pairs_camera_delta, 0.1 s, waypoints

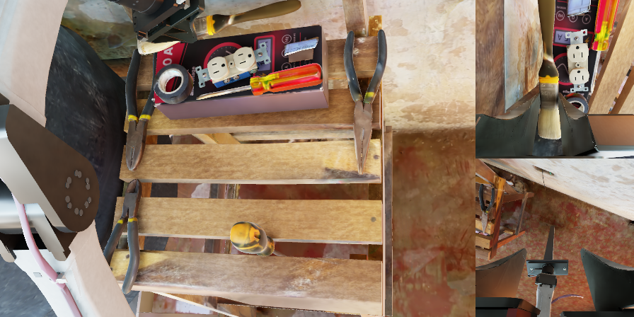R 374 -252 366, 14 -14 98, 93 -33 -18, 87. L -63 -179 686, 69 10 72, 11 96 -25, 27. Camera 685, -29 -29 -91

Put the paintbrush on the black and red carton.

R: position x=+0 y=+0 z=+0 rotation rx=+0.1 ry=+0.0 rz=-0.1 | L: position x=+7 y=+1 z=+9 rotation rx=+1.8 ry=+3.7 rz=+2.2 grip=-27
